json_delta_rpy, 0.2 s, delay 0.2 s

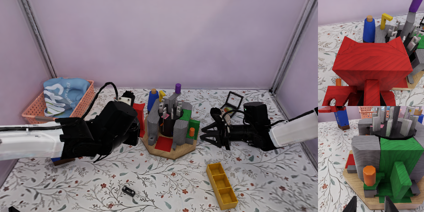R 348 -141 102, 26 91 -32, 96 -27 0, 35. L 297 109 200, 83 -23 -51, -26 -97 1, 14. Camera -171 12 679, 76 2 -65, 2 -100 0

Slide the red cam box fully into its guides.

{"right": {"grip": 0.38}, "left": {"position": {"x": -5.5, "y": -25.9, "z": -25.8}, "rotation": {"roll": 0.1, "pitch": -0.1, "yaw": -1.8}, "grip": 0.00}}
